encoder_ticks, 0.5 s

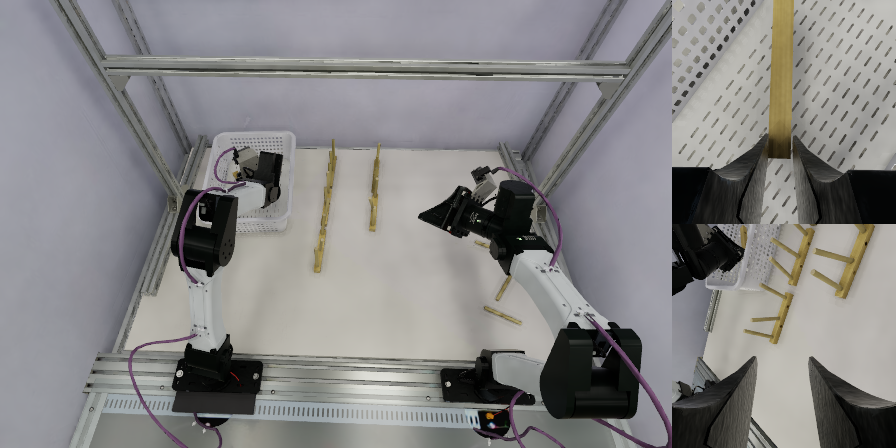R joints 2 69 44 -2 -40 31, 326 -170 220, 65 68 -34, 29 -64 -72, 39. L joints -11 120 79 -7 -39 -33, 511 307 56, 62 53 -57, 62 -78 -5, 17. Camera -181 15 928, 56 3 -83, 4 -100 -1
2072,2829,2554,2022,1589,2402,39,1925,3419,2951,1972,1606,1677,17

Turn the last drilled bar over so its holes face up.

2141,2894,2497,2235,1574,2649,40,1923,3329,3135,1721,1608,1682,0
